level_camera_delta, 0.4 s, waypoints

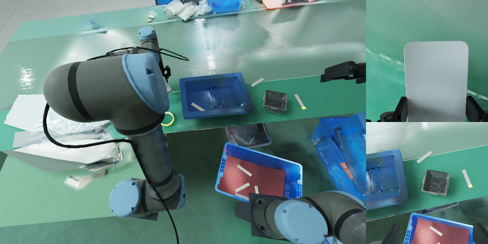R 420 360 303, 5 88 48, 99 1 -10, 88. L -179 705 620, 0 100 -1, 87 0 49, 70. Camera 797, -6 89 45, 100 7 0

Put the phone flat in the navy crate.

L653455463501533500460
